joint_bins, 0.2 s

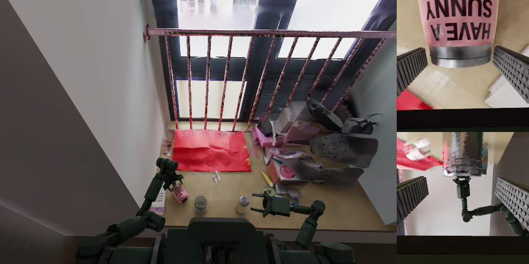R joints 117 -97 128 83 57 -114 -84, 382 -274 166, 25 93 -26, -96 26 0, 84. L joints -122 -111 101 -65 1 96 126, 523 217 50, 3 -19 -98, -55 81 -17, 83. Camera -74 51 1304, 67 1 -74, 2 -100 0

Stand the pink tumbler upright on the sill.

128 128 128 128 128 128 128 255 129 128 128 135 128 120 128 255
